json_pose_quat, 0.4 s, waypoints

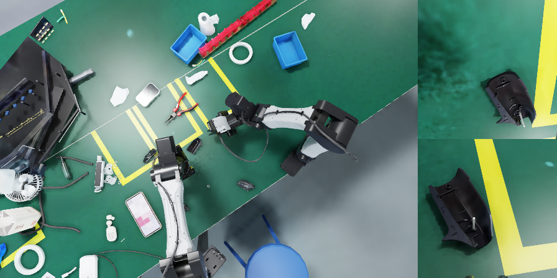R 335 -124 67, 37 73 -57, 91 -41 7, 12. L 338 34 105, 3 -24 -97, 95 -30 11, 70. Camera 240 18 1025, 9 -12 -99, -75 -66 1
{"right": {"position": [0.335, -0.124, 0.067], "rotation": [0.226, -0.734, -0.495, -0.406], "gripper": 0.012}, "left": {"position": [0.338, 0.034, 0.105], "rotation": [0.107, 0.804, 0.582, -0.056], "gripper": 0.070}}

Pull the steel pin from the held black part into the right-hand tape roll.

{"right": {"position": [0.336, -0.116, 0.074], "rotation": [0.240, -0.723, -0.502, -0.410], "gripper": 0.011}, "left": {"position": [0.350, -0.004, 0.097], "rotation": [0.123, 0.792, 0.594, -0.063], "gripper": 0.069}}
